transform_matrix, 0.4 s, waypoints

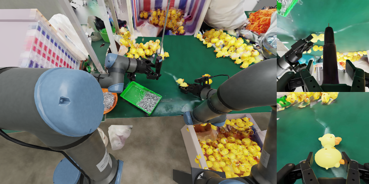R 572 -205 23, 62 53 -57, 51 -83 -21, 62. L 572 -18 169, 29 -79 -54, 94 35 0, 71. Camera 76 0 760, 49 12 -86, 13 -99 -7
right matrix: 0.589 0.513 0.624 0.572 0.163 -0.832 0.531 -0.205 0.791 -0.211 -0.574 0.023; gripper: 0.062
left matrix: -0.189 0.938 0.290 0.572 0.508 0.346 -0.789 -0.018 -0.840 -0.002 -0.542 0.169; gripper: 0.071

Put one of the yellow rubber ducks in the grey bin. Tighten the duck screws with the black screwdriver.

right matrix: 0.594 0.512 0.620 0.572 0.175 -0.835 0.522 -0.204 0.785 -0.201 -0.586 0.032; gripper: 0.013
left matrix: -0.190 0.938 0.290 0.572 0.508 0.347 -0.789 -0.018 -0.840 -0.003 -0.542 0.169; gripper: 0.005
